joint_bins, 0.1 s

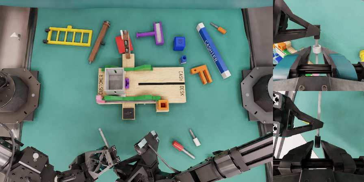R joints 33 31 6 -76 29 161, -238 66 64, 6 78 -62, 43 -58 -69, 15. L joints -41 12 23 37 47 3, -198 95 69, 18 -46 -87, -33 80 -49, 25. Camera -130 10 673, 22 0 -98, 0 -100 0

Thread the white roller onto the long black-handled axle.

128 128 128 128 128 128 0 128 126 128 128 128 127 136
